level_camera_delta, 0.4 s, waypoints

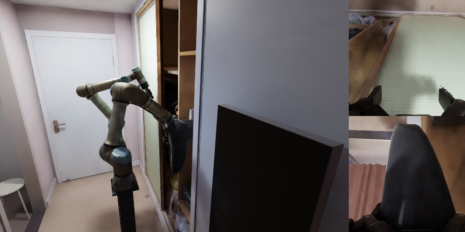R 8 611 1233, 32 42 -85, 93 3 37, 87. L -221 348 1747, 43 89 16, -37 1 93, 88. Camera 1765, 0 29 96, 100 0 0

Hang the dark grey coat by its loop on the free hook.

R502501496500500500500
